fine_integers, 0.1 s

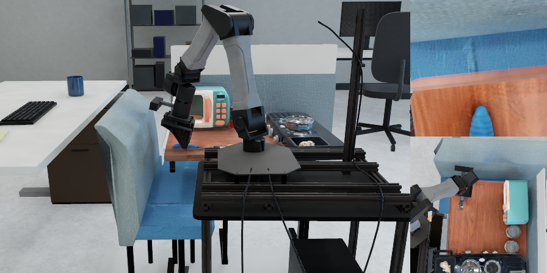R 234 194 15, 2 25 -97, 99 -10 0, 50. Camera -1112 144 446, 96 -1 -29, -1 -100 0
23375,19440,1507,-21947,-19786,-2826,4999

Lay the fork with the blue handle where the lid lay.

23420,19373,1426,-21967,-19801,-2762,4859
